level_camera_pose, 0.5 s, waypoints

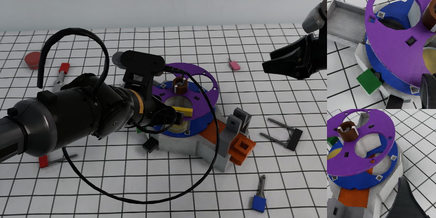R 206 392 439, -77 53 36, 53 20 83, 42. L -22 439 364, 31 73 61, 92 -8 -37, 1. Camera 581, -2 77 63, 100 2 0
R552598360423553536553520583042 L494610341531573561592492463001

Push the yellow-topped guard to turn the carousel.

L503609338530576558595471489002
